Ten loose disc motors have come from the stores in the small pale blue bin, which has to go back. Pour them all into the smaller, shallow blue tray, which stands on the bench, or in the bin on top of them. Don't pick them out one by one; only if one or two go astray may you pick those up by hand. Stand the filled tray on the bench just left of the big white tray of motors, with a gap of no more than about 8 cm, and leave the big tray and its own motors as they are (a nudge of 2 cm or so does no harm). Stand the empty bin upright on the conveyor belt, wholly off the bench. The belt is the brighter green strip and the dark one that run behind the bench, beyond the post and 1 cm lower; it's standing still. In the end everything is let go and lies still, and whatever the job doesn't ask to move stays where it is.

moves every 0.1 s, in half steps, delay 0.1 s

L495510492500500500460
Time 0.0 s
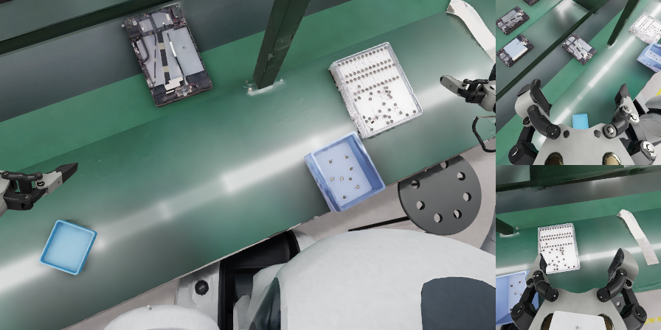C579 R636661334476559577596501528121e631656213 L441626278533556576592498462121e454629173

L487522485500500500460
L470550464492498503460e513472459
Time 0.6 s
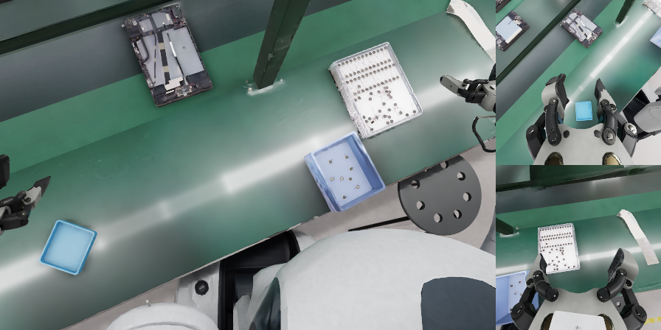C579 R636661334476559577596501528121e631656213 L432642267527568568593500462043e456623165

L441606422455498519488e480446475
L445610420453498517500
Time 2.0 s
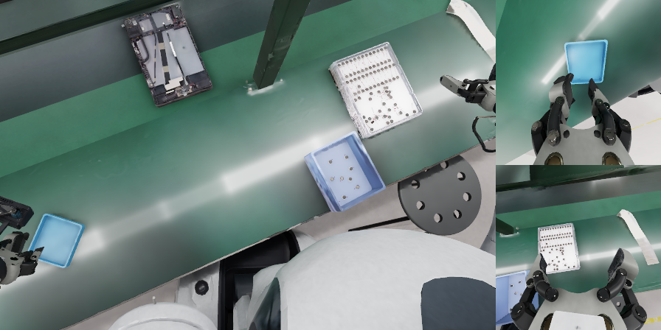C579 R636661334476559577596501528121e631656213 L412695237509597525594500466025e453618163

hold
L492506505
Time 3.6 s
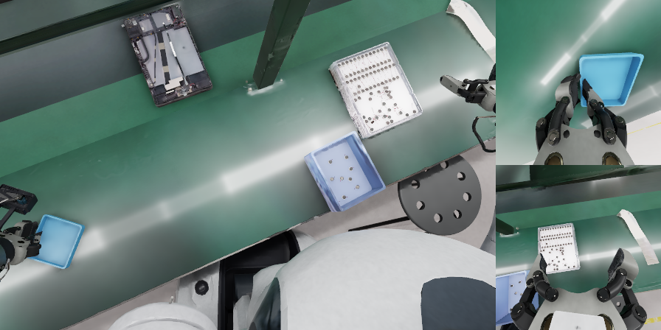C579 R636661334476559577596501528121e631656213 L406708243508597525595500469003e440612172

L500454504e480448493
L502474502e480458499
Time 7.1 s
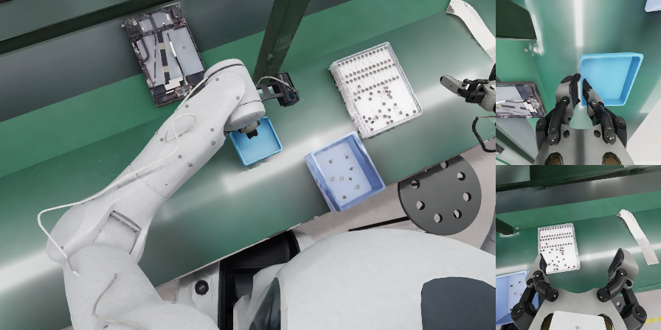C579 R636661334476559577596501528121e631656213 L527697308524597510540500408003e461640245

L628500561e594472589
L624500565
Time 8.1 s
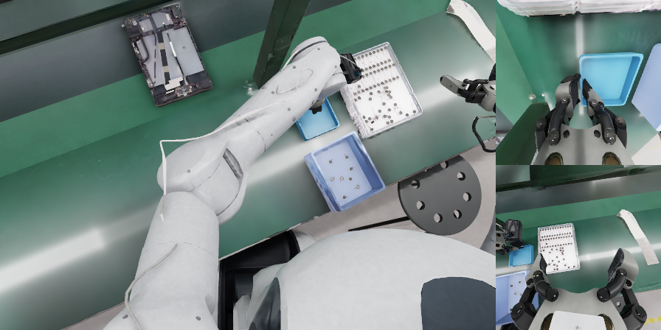C579 R636661334476559577596501528121e631656213 L565710325524597510540500408004e498632265

L502498500500502500519
hold
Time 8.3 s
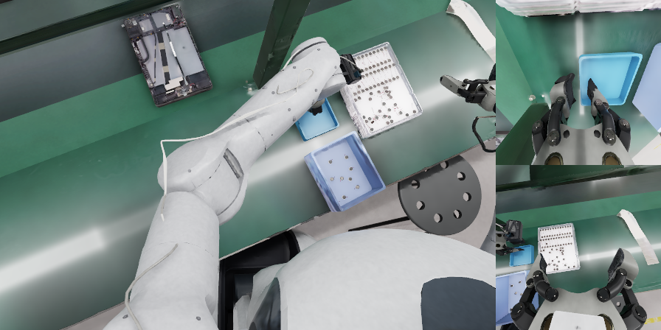C579 R636661334476559577596501528121e631656213 L565710325524597510540500408023e498632265

L502496502
hold
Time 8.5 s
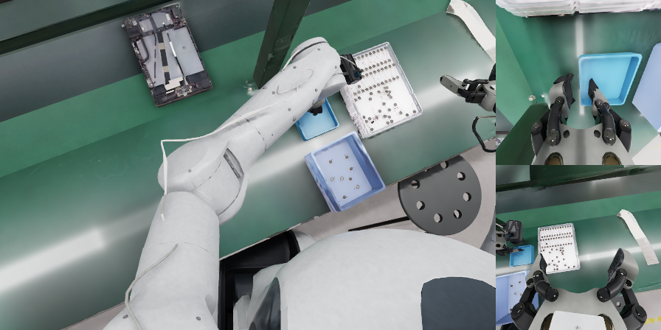C579 R636661334476559577596501528121e631656213 L565710325524597510539500408025e498632265

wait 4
L496486498500500500505
L492470493500500500505
L491434483505498488500
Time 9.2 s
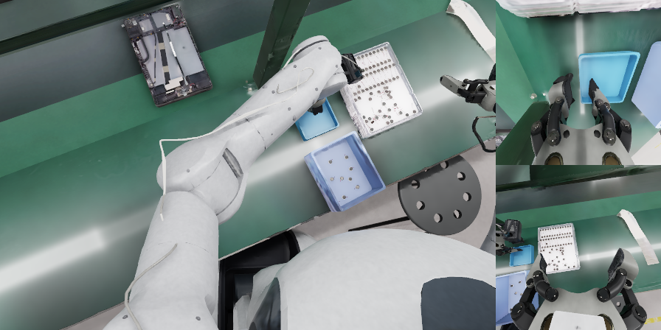C579 R636661334476559577596501528121e631656213 L565707325523597510539500408027e497633265

L490408469510496477500
L507412432521494451500
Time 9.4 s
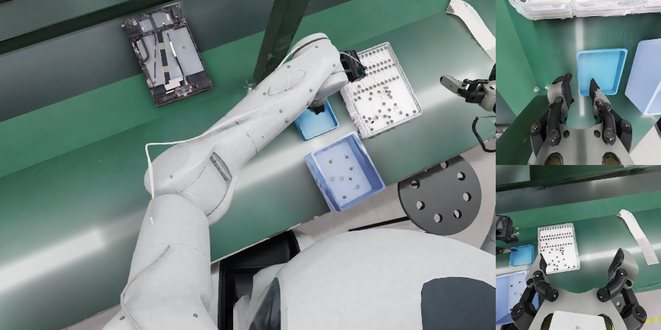C579 R636661334476559577596501528121e631656213 L564700323528595513540500408029e490635263

L527430396531492434500
L533470372526494440500
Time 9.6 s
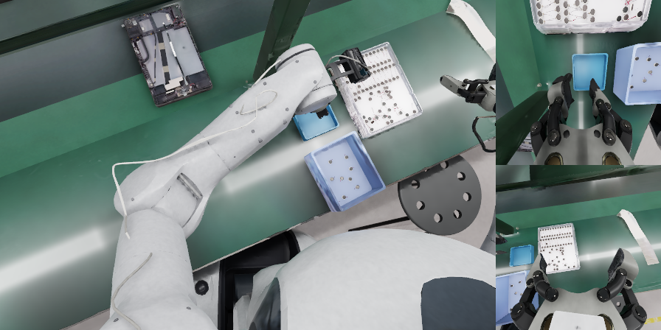C579 R636661334476559577596501528121e631656213 L566690317546586523542502409029e479640254

L539492376519496451500
L528504410510498473500
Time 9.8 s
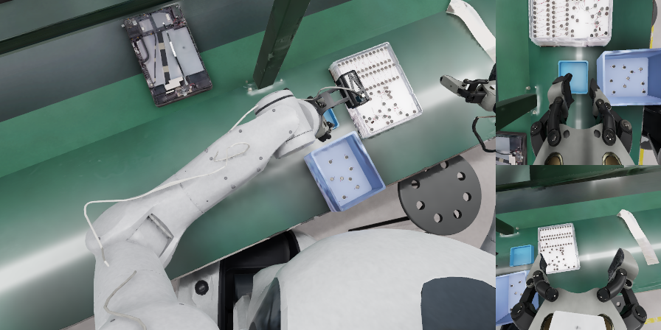C579 R636661334476559577596501528121e631656213 L569688309559575531544502410029e470645243

L516508437501500490500
L508500474
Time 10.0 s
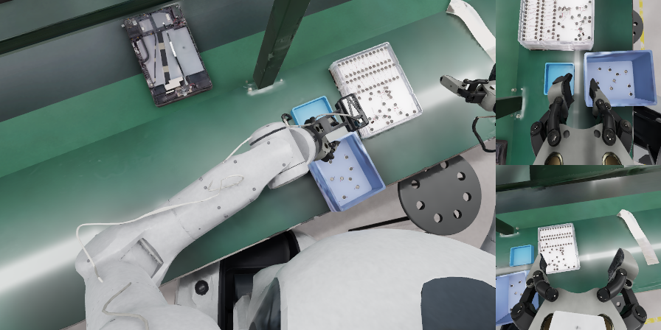C579 R636661334476559577596501528121e631656213 L572688298567566534545501411029e466648233

L503500488
hold
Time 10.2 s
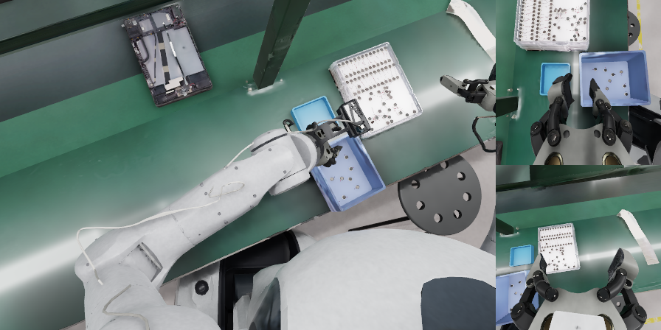C579 R636661334476559577596501528121e631656213 L573688296567566534545500411029e466648232

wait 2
L504510500
L508518503
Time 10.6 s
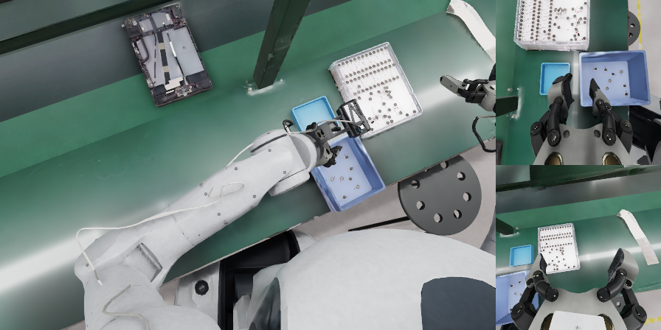C579 R636661334476559577596501528121e631656213 L573688296567565534545500411029e466648231

L516542505
L526558508
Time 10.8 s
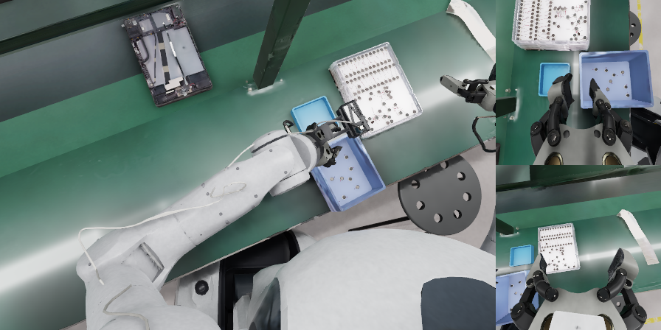C579 R636661334476559577596501528121e631656213 L574691296567565534545500411029e467648232

L526562508
L525556510
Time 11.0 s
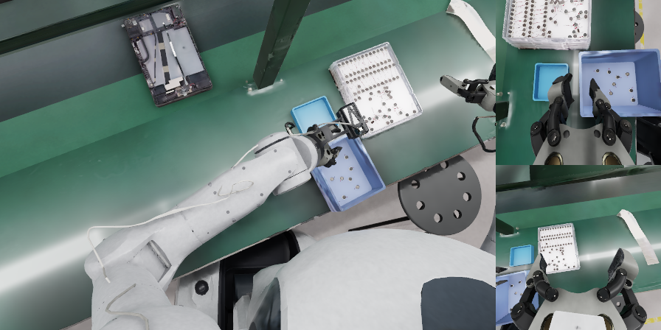C579 R636661334476559577596501528121e631656213 L576697297567565534545500411029e470649232

L517536509
L510522505
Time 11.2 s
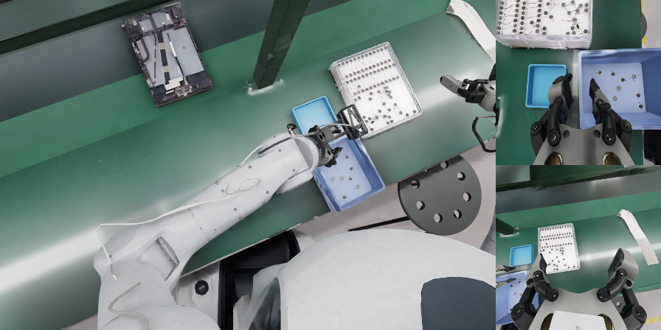C579 R636661334476559577596501528121e631656213 L579702298567566534545500411029e473650233

L506506504502502500471
L502504502500502500471
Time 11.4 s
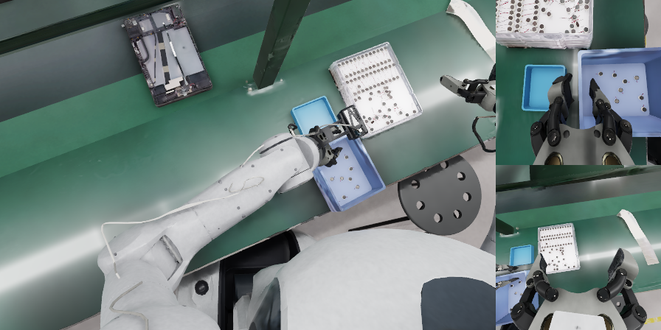C579 R636661334476559577596501528121e631656213 L579703298567566534545500411024e474650233

L502500502500500500482
L502500500500500500496
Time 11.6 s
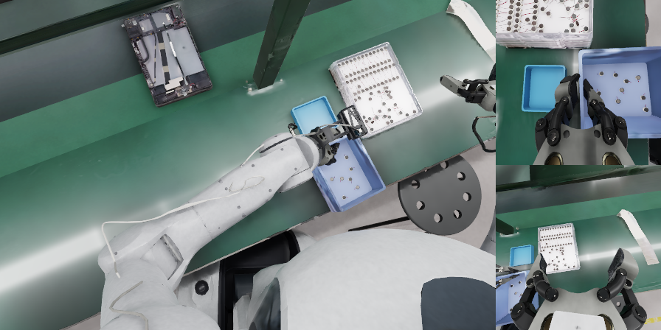C579 R636661334476559577596501528121e631656213 L579704298567566534545500411005e474650233

L502500500500500500495
L502500500500500500495
L502484500
L502466500
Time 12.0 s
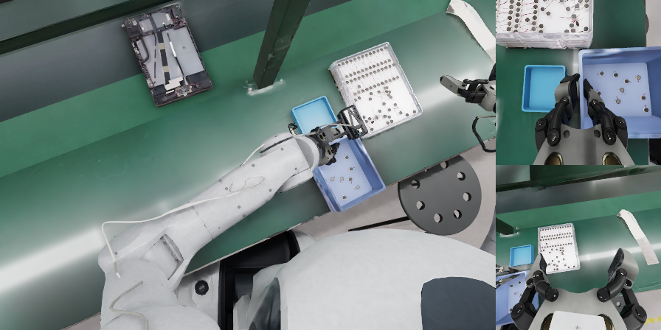C579 R636661334476559577596501528121e631656213 L579704298567566534545500411005e474650233

L504452502
L506444506
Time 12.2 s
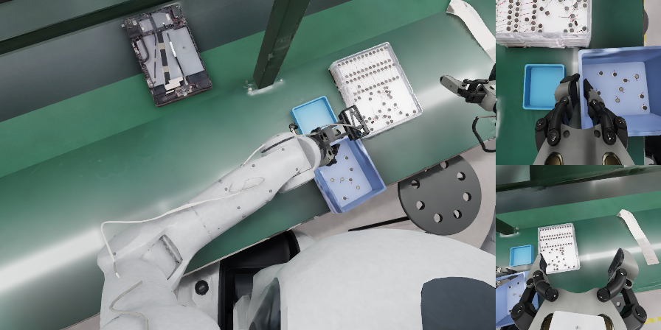C579 R636661334476559577596501528121e631656213 L579702297566567533545500410005e473650233

L505458508e502502494
L504476506e505504492
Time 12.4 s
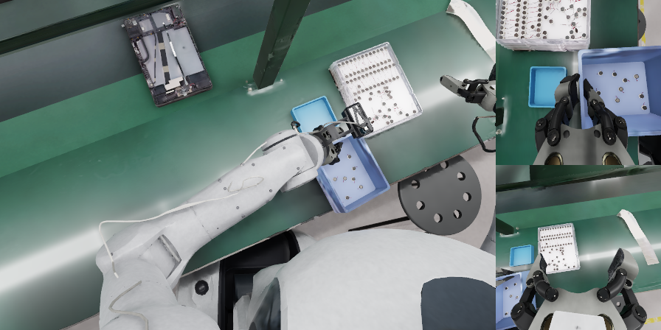C579 R636661334476559577596501528121e631656213 L579697298566567533545501410005e473650234

L504490502
L506490500
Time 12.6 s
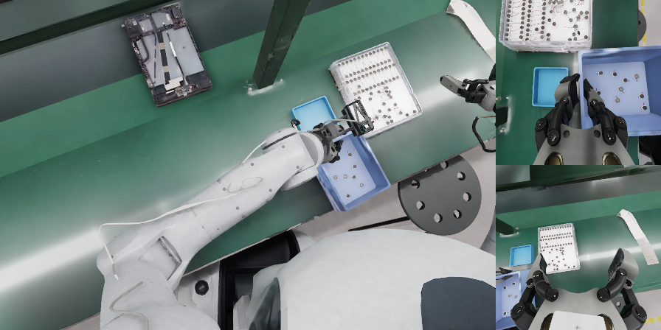C579 R636661334476559577596501528121e631656213 L579697298566567534545501411005e473650233

L508488503
L508488503
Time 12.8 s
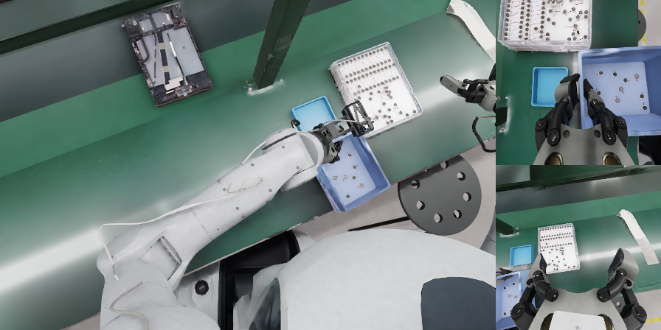C579 R636661334476559577596501528121e631656213 L579697298566567534545501411005e474650233

L506490500
L502494500
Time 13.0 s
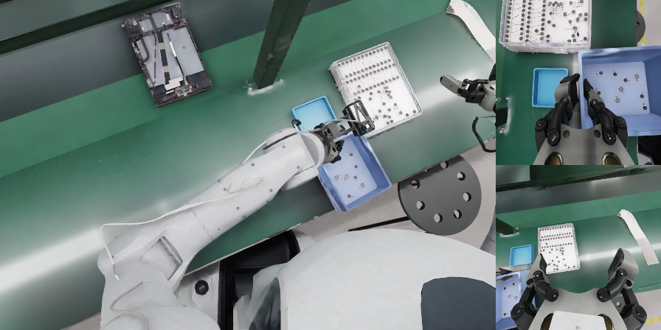C579 R636661334476559577596501528121e631656213 L579696298567566534545501411005e474650233

L502496500
hold
